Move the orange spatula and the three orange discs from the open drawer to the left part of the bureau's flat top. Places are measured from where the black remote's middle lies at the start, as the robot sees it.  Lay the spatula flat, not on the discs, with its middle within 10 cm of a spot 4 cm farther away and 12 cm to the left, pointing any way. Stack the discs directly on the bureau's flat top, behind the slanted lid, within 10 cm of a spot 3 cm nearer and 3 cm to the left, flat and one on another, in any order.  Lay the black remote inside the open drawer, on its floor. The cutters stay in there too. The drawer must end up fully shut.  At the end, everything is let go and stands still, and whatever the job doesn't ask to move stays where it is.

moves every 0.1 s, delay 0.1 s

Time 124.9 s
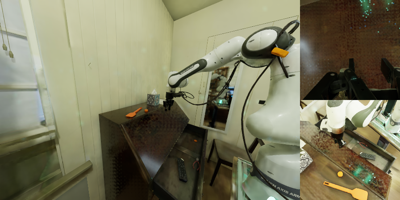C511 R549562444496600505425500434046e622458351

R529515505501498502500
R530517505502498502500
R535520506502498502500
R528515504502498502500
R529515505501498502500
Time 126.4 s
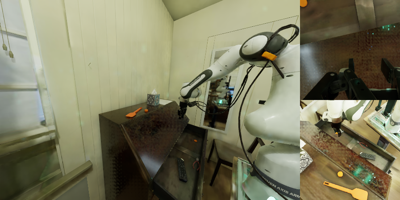C511 R585584450497600503427500432051e629459353

R525520510502498502500
R527521511502497501500
R529523512502497501500
R534525513502497500500
R526521511502497501500
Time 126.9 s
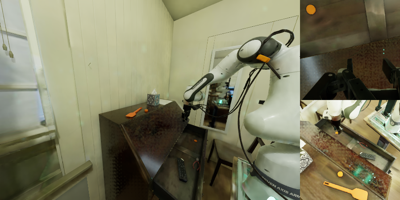C511 R597591452498600502427500432051e632461357

R528522512502497501500
R529523512502497501500
R534525513502497501500
R526521511502497501500
R527522512502497501500
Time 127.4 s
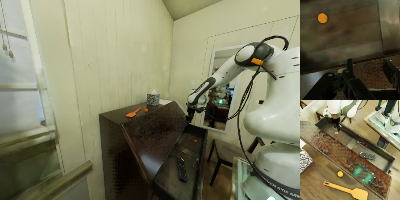C511 R610599455498600502427500431051e636464362

R528523513502497501500
R533525515502497501500
R526520515502497501500
R526523516502497501500
R526526517502497501500
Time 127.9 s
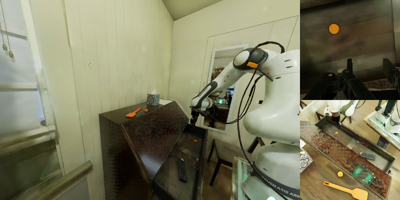C511 R621607456499600501428500431051e641467366

R529531518502497501500
R522525516502497501500
R520530516502497501500
R519535516502497501500
R520540517502497501500
